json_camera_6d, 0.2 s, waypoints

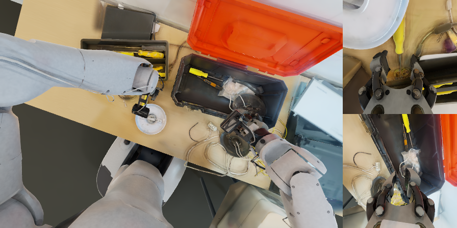R 244 6 580, -22 -53 82, 59 -74 -32, 21. L -110 -105 740, -5 5 100, -94 -33 -3, 53. Camera 770, -1 10 -100
{"right": {"position": [0.244, 0.006, 0.580], "rotation": [-0.775, -0.417, -0.476, 0.595, -0.736, -0.323], "gripper": 0.021}, "left": {"position": [-0.110, -0.105, 0.740], "rotation": [-0.330, 0.942, -0.064, -0.943, -0.332, -0.026], "gripper": 0.053}}

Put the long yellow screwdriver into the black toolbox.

{"right": {"position": [0.260, 0.041, 0.577], "rotation": [-0.724, -0.447, -0.525, 0.649, -0.698, -0.303], "gripper": 0.021}, "left": {"position": [-0.108, -0.104, 0.743], "rotation": [-0.329, 0.942, -0.062, -0.944, -0.331, -0.022], "gripper": 0.054}}
